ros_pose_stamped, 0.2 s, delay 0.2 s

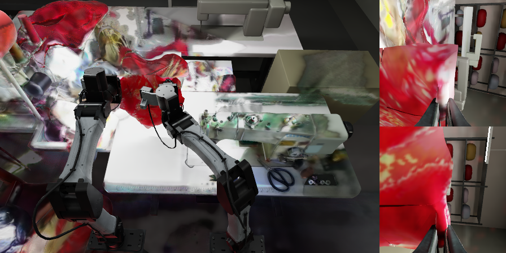R 495 58 357, 98 14 -15, 15 2 99, 9. L 490 252 363, 92 2 -40, 40 0 92, 9. Camera -120 -45 984, 56 2 -83, 4 -100 1
right_pose: {position: {x: 0.4950, y: 0.0580, z: 0.3570}, orientation: {x: 0.495, y: 0.573, z: 0.495, w: 0.427}}
right_gripper: {position: 0.0087}
left_pose: {position: {x: 0.4901, y: 0.2518, z: 0.3627}, orientation: {x: 0.586, y: 0.596, z: 0.395, w: 0.381}}
left_gripper: {position: 0.0088}

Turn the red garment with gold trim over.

right_pose: {position: {x: 0.4961, y: 0.0590, z: 0.3523}, orientation: {x: 0.498, y: 0.576, z: 0.490, w: 0.426}}
right_gripper: {position: 0.0000}
left_pose: {position: {x: 0.4901, y: 0.2528, z: 0.3597}, orientation: {x: 0.586, y: 0.599, z: 0.393, w: 0.378}}
left_gripper: {position: 0.0000}
